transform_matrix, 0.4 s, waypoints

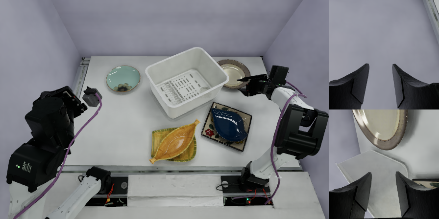R 455 -349 122, 72 16 -67, -66 -13 -74, 42. L 197 386 398, 90 35 -26, -18 -25 -95, 42. Camera -115 46 863, 50 -1 -87, -1 -100 0
right matrix: 0.204 -0.660 0.723 0.455 -0.979 -0.129 0.157 -0.349 -0.010 -0.740 -0.672 0.122; gripper: 0.042
left matrix: 0.403 -0.180 0.897 0.197 -0.900 -0.254 0.354 0.386 0.164 -0.950 -0.265 0.398; gripper: 0.042

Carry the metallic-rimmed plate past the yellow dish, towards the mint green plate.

right matrix: 0.138 -0.664 0.735 0.496 -0.990 -0.091 0.105 -0.368 -0.003 -0.742 -0.670 0.120
left matrix: 0.392 -0.180 0.902 0.196 -0.905 -0.250 0.344 0.386 0.164 -0.951 -0.261 0.398
